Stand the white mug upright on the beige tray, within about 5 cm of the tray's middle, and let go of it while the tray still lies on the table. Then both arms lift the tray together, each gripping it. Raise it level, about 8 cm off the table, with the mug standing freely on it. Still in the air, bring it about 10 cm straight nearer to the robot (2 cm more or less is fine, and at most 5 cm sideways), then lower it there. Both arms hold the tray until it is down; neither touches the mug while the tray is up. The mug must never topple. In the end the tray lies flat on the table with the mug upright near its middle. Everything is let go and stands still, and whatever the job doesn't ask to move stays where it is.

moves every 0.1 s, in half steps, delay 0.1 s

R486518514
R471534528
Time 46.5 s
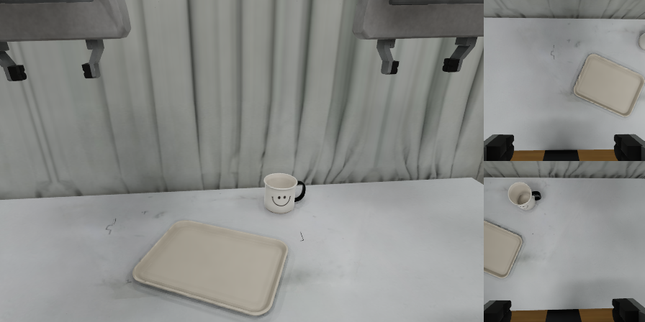C524 R562517363502600499599498510078e574430251 L439518351503600501599497510078e448432236

R455554542500502500492
R444574550498506502492
R437586555496508501500
R451570545494506501506
R450566547493506503495
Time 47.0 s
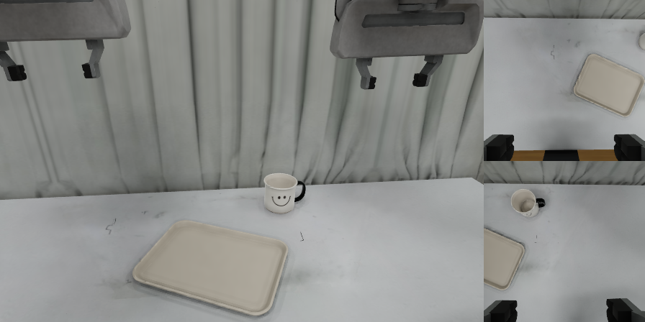C524 R555526370503600502599497510069e572427260 L439518351503600501599497510078e448432236

R448562553493506503495
R441566558495508503500
R451554545495506503505
R448560547495506503496
R446564550495508503500
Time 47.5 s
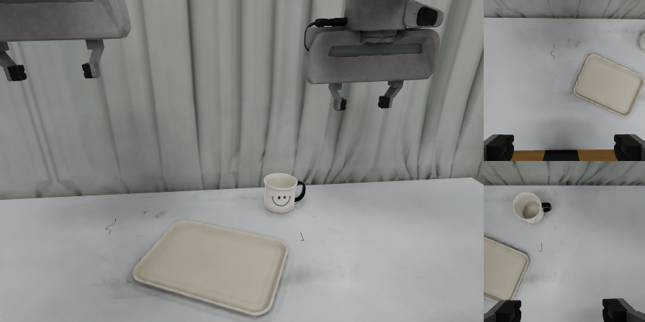C524 R547535377502600501600497509062e569425277 L439518351503600501599497510078e448432236

R441570556497508504500
R451558543495508503500
R448564547496506501496
R448568551496506501500
R443572556498506502500
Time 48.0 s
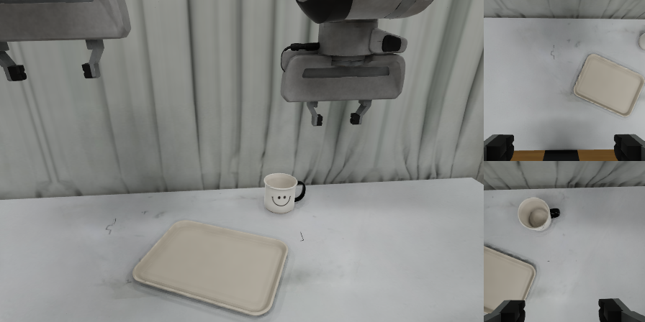C524 R539544385501600500600499506048e566425292 L439518351503600501599497510078e448432236

R455560546498506500505
R454566548498506500496
R452568551
R447574557
R457560546498504498506
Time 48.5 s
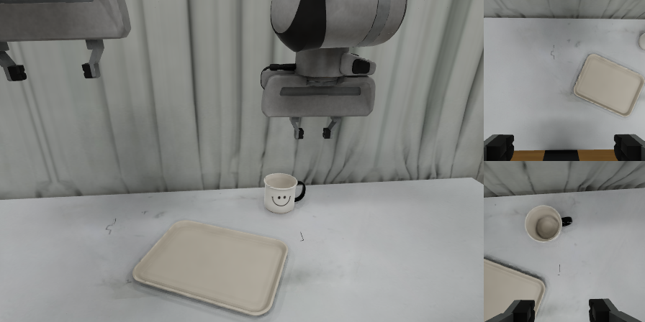C524 R531555393500600500600500504045e563430307 L439518351503600501599497510078e448432236

R454566550498504498496
R452568551
R445574558500504500500
R457562546500504500506
R456566548500504500496
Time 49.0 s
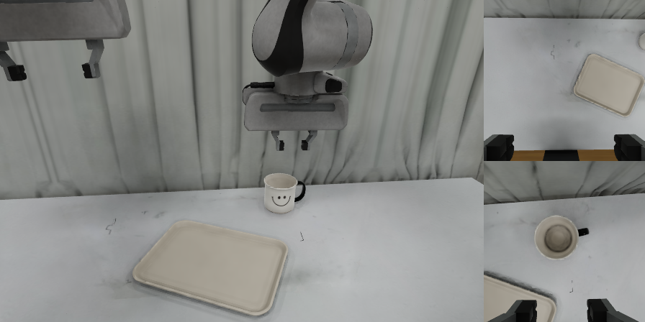C524 R523563399500600500600501503039e559435319 L439518351503600501599497510078e448432236

R459566546
R460562549500506498500
R463558545500504498507
R472550538
R479544533
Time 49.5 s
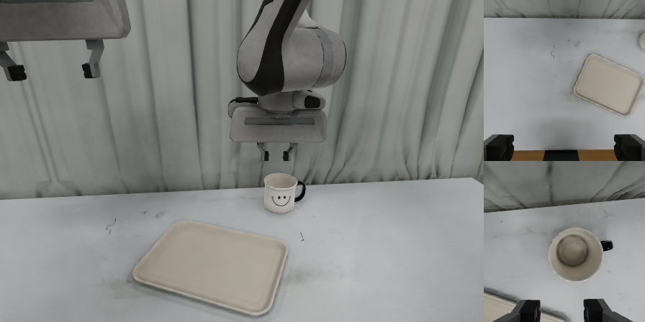C524 R516572406499600499600501501034e556442329 L439518351503600501599497510078e448432236

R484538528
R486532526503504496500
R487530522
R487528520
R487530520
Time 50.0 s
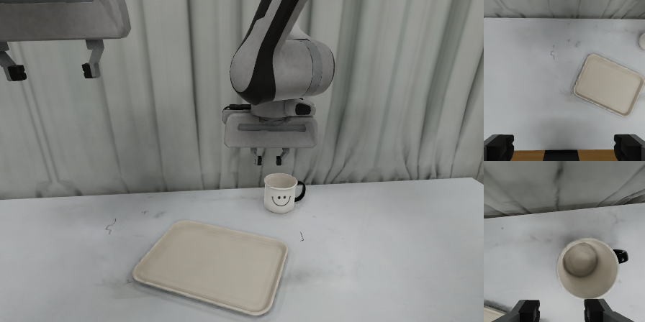C524 R513575409499600499600501501034e554445333 L439518351503600501599497510078e448432236

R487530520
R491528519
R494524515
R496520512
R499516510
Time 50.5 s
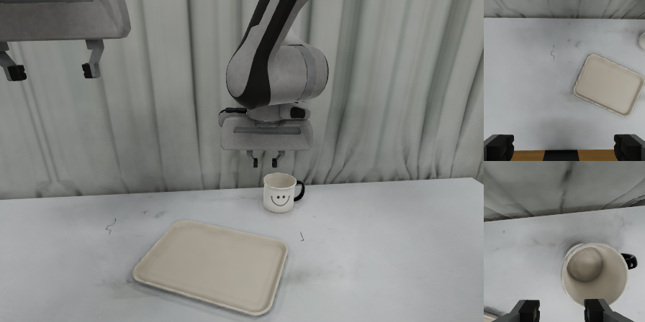C524 R512577410499600499600501501034e552448335 L439518351503600501599497510078e448432236

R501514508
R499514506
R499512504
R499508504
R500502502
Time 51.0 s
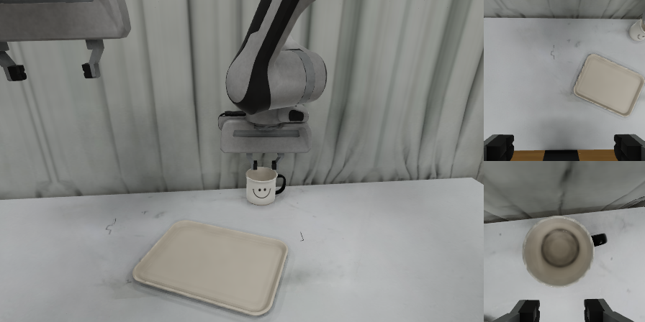C524 R512579411500600500600500500034e552449336 L439518351503600501599497510078e448432236

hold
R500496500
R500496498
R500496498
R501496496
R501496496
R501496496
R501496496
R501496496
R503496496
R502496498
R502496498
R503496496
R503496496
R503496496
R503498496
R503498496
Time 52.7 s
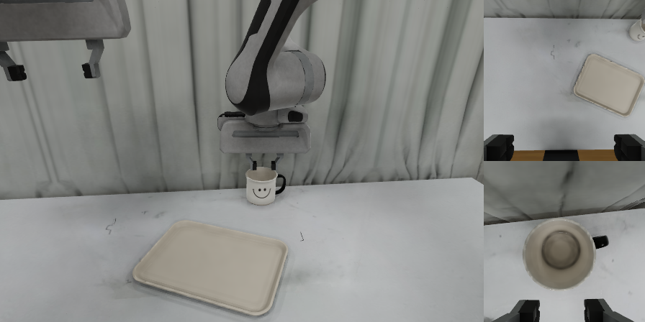C524 R511579412500600500600500500034e552449336 L439518351503600501599497510078e448432236

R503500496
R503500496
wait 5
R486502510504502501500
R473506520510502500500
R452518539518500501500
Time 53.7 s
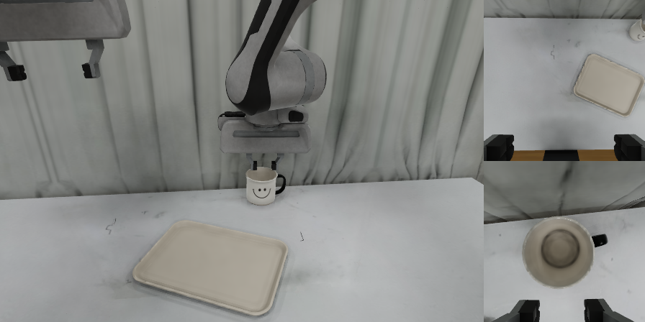C524 R511579411500600501600500499034e551449336 L439518351503600501599497510078e448432236

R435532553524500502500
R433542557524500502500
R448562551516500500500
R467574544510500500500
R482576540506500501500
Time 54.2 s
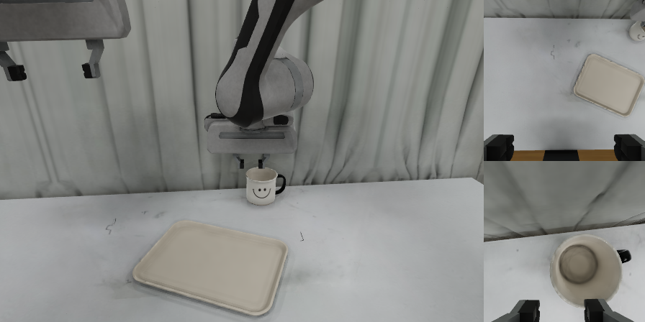C524 R503582416501599511600500499034e546453337 L439518351503600501599497510078e448432236

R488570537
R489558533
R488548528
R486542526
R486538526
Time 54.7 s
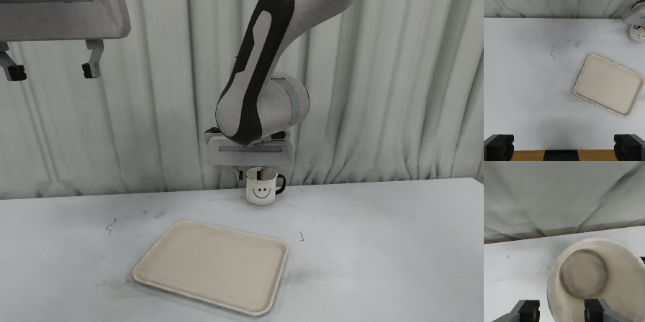C524 R503589418500599511600500499034e544458341 L439518351503600501599497510078e448432236

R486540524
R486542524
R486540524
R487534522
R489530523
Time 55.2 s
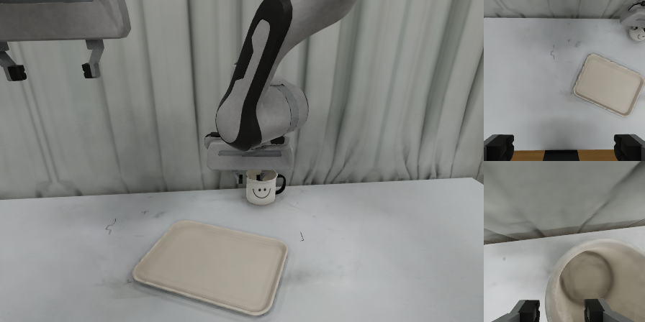C524 R503592418500599511600500499034e543460342 L439518351503600501599497510078e448432236

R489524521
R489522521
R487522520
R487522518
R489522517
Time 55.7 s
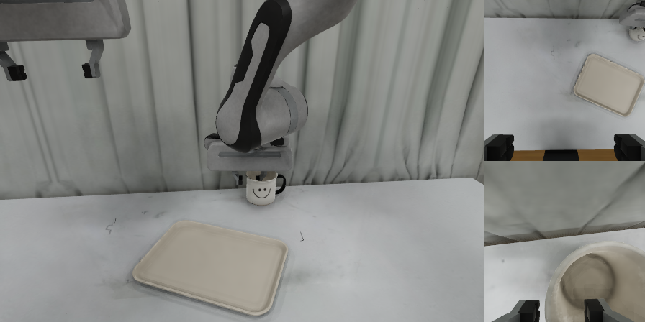C524 R503593419500599512600500499034e542462343 L439518351503600501599497510078e448432236

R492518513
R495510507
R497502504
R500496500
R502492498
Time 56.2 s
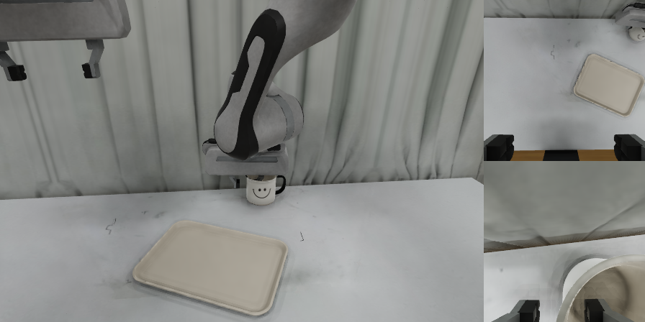C524 R501596421500599513600500499034e541465344 L439518351503600501599497510078e448432236

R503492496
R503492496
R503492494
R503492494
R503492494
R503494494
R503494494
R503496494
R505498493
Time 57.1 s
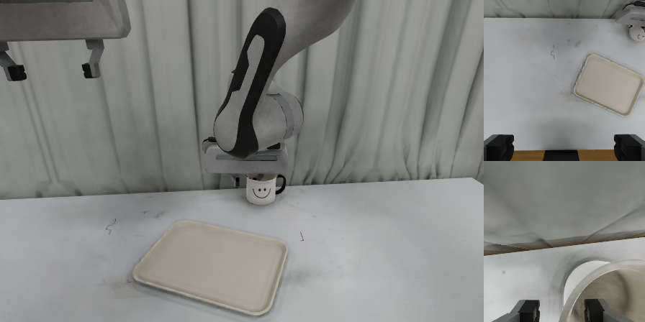C524 R501595422500599514600501499034e541464344 L439518351503600501599497510078e448432236

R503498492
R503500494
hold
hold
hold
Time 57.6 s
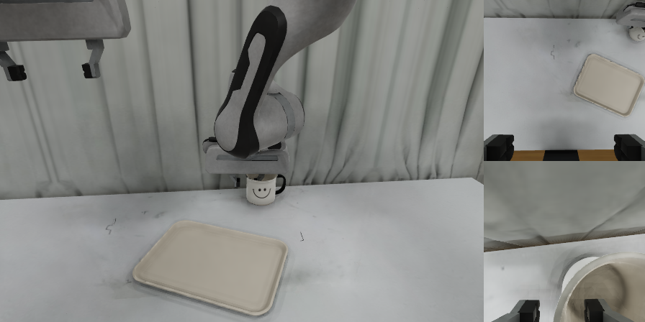C524 R502595421500599513600500499034e541464344 L439518351503600501599497510078e448432236

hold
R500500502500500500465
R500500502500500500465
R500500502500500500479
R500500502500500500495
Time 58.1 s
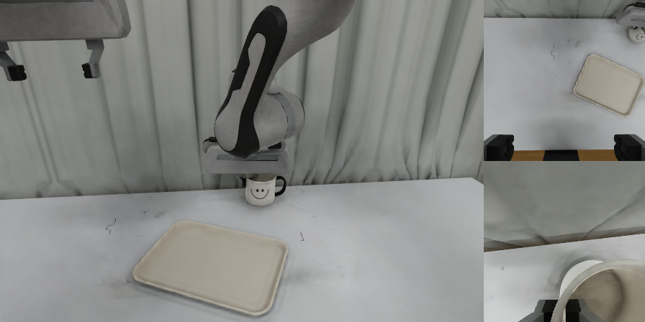C524 R502595421500599513600500499005e541464344 L439518351503600501599497510078e448432236

R500500502500500500495
R500500502500500500495
R500480502
R500460502
R493430481500502500495
R486402459500506500495
R478416428500510500495
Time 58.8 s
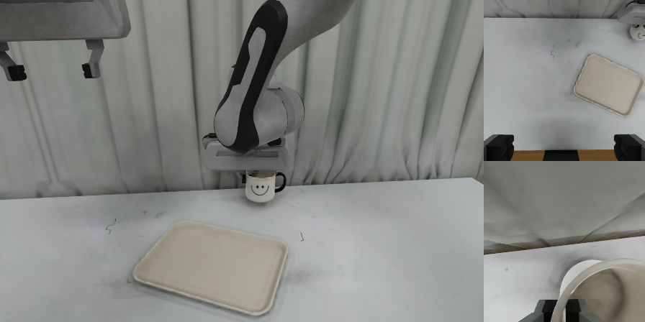C524 R501590421500599514600500498005e541460341 L439518351503600501599497510078e448432236

R470440404498512500495
R470468392498514500495
R472488391498514500495
R475496397500514500495
R476496405504514501495
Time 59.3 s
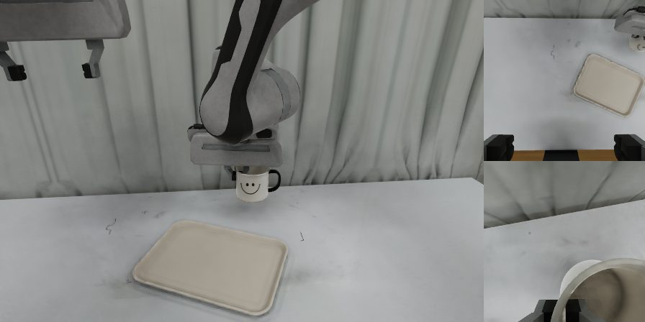C524 R495584403502599512599499489005e539451332 L439518351503600501599497510078e448432236

R475492409504514501495
R473488409506514503495
R473486411506514503495
R473486411506514503495
R473486409504514503495
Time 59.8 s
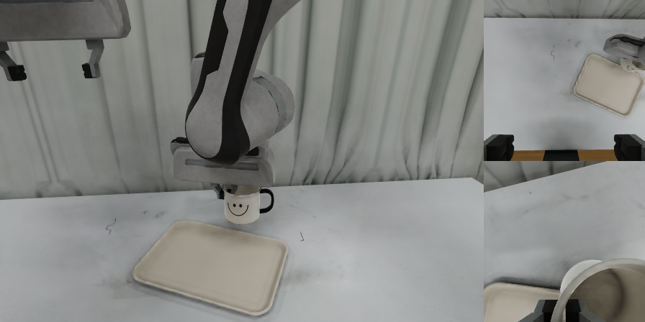C524 R490584385504599512598498480005e534447323 L439518351503600501599497510078e448432236

R473488411504514503495
R474490417504512503495
R477494428504510503495
R481496440503508505495
R483496453503508505495
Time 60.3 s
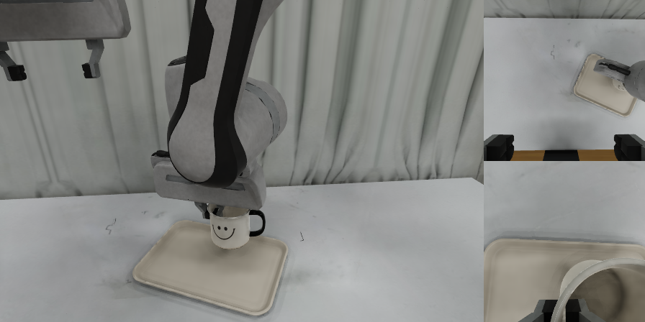C524 R485585369506599511596498472005e530445316 L439518351503600501599497510078e448432236

R487496464503506505495
R491492478503504505495
R492496487503502505495
R493500493503502505495
R495504495
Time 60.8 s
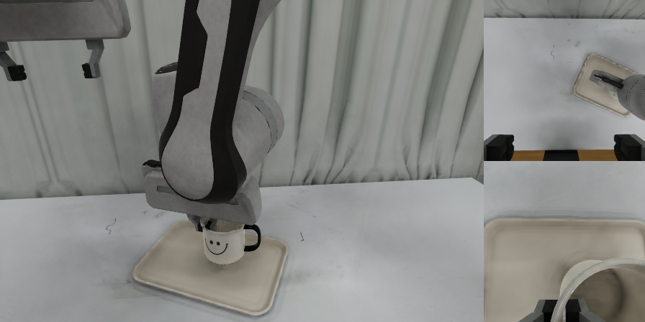C524 R483586363506599511595498469005e528444313 L439518351503600501599497510078e448432236

R493508495
R493512495
R491516495504502503495
R490516499
R492514501
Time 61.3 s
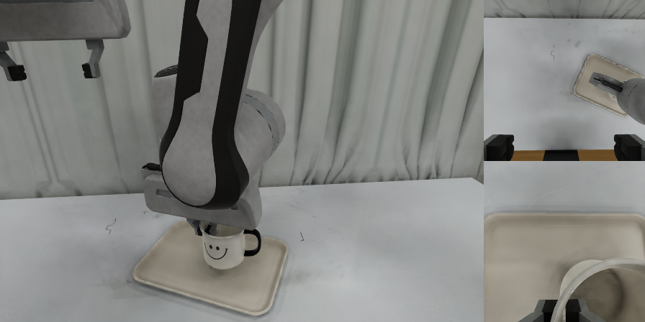C524 R483587361506599511595498468005e528444312 L439518351503600501599497510078e448432236

R491512505
R493512507
R493510509
R493510509
R493510507
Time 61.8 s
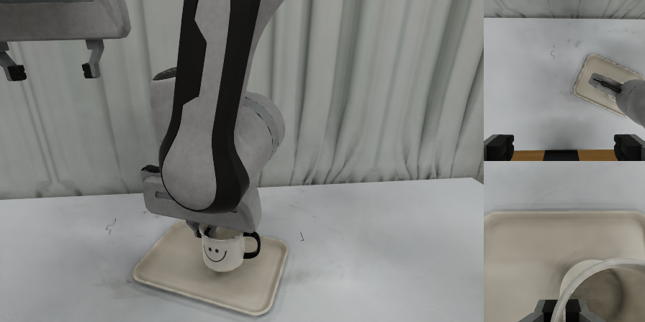C524 R483588361505599512595499467005e527445312 L439518351503600501599497510078e448432236

R493508505
R493504503
R493500503
R493498505
R495498505
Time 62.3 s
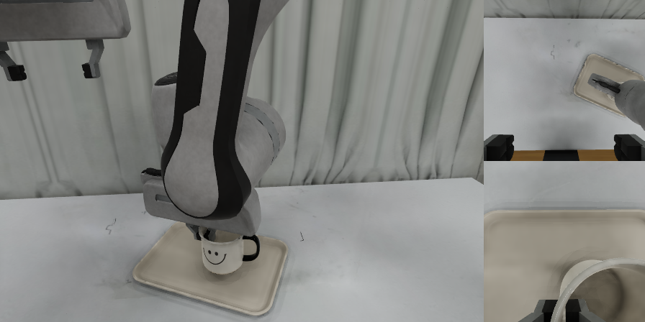C524 R482589361505599513595500468005e526446312 L439518351503600501599497510078e448432236

R497498504
hold
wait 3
R502510498
R500518498
R500522498
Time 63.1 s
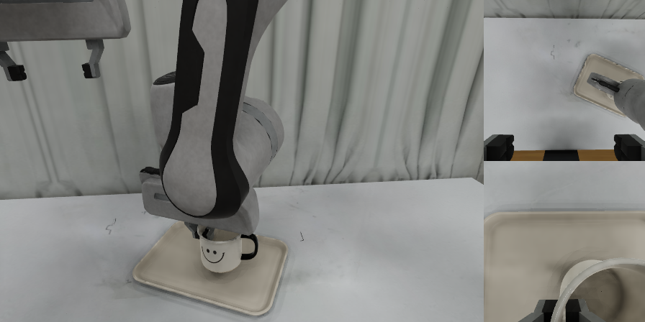C524 R482589362505599513595500468005e525446312 L439518351503600501599497510078e448432236

R498522500500498500495
R496520499
R494520499
R494514499
R494514499
